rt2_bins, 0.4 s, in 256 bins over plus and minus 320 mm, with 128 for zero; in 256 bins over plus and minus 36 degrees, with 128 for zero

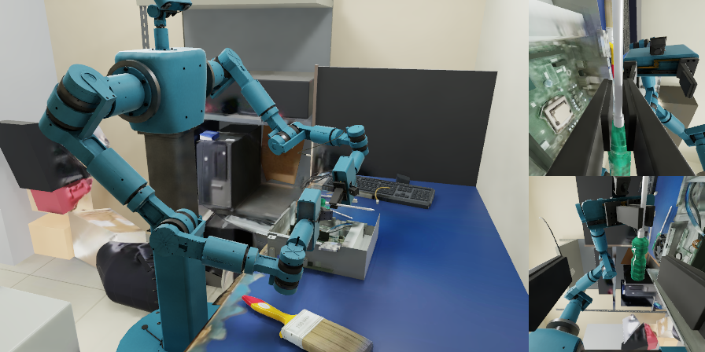R 522 -73 194, -5 100 2, 0 2 -100, 72. L 559 13 161, -12 -94 -31, -12 -30 95, 8. Camera 753 -1146 671, -32 88 -34, 94 34 0

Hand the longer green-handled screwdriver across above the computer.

0 128 128 128 128 128 128 1 143 103 139 82 146 161 255
